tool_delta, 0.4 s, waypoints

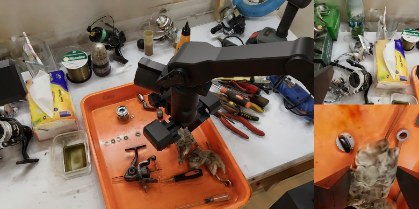R 61 615 359, 2 100 -1, 79 -1 61, 46. L -310 376 307, -27 64 72, 93 -2 36, 86. Camera 663, 0 81 59, 100 0 0

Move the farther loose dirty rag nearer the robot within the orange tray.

R493481500500500473498 L500500500500500500500
